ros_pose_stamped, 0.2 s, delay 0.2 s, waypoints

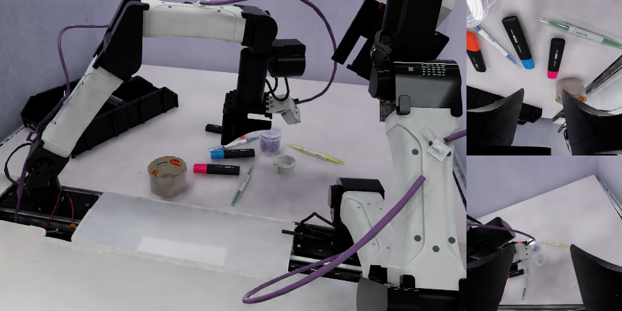R 133 -296 318, 99 0 -12, -5 -93 -37, 82. L 204 -35 99, 5 10 -99, -99 -15 -6, 58. Camera -554 -204 571, 81 17 -57, 21 -98 0
right_pose: {position: {x: 0.1330, y: -0.2959, z: 0.3182}, orientation: {x: -0.734, y: 0.144, z: -0.652, w: 0.126}}
right_gripper: {position: 0.0822}
left_pose: {position: {x: 0.2040, y: -0.0351, z: 0.0986}, orientation: {x: -0.757, y: 0.651, z: 0.015, w: 0.052}}
left_gripper: {position: 0.0581}

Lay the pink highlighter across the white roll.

right_pose: {position: {x: 0.1330, y: -0.2959, z: 0.3183}, orientation: {x: -0.734, y: 0.144, z: -0.652, w: 0.126}}
left_pose: {position: {x: 0.1958, y: -0.0395, z: 0.0553}, orientation: {x: -0.741, y: 0.670, z: 0.032, w: 0.036}}
left_gripper: {position: 0.0553}
